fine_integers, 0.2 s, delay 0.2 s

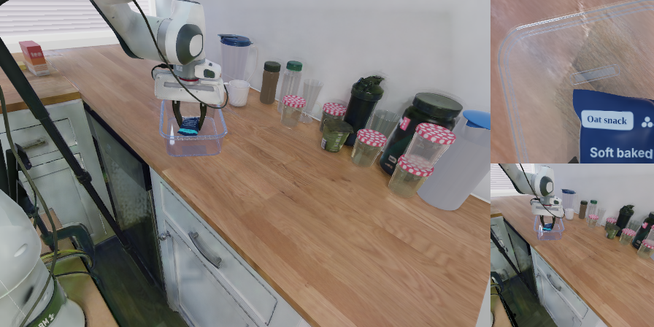R 525 261 40, 0 0 -100, 70 -71 0, 52. Camera 76 -365 468, 61 52 -60, 70 -71 10
52477,26147,4020,-29027,-11942,-72,5164

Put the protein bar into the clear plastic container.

53072,26187,2173,-29126,-11741,-12,1163
